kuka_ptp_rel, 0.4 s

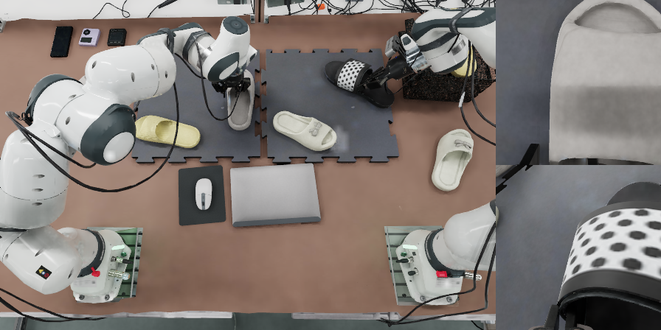R joints -8 33 10 -111 50 126 -93, 585 -378 79, -7 70 -71, 80 -39 -46, 10. L joints -35 46 -3 -83 10 126 -49, 573 111 63, 3 11 -99, 6 -99 -11, 40. Camera -44 24 1036, 32 2 -95, 0 -100 -2

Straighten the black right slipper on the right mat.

R: GRIP(0.4)
L: PTP_REL {A1 -0.42, A2 -1.99, A3 -0.38, A4 3.67, A5 0.26, A6 -7.98, A7 0.26}
L: GRIP(40.2)
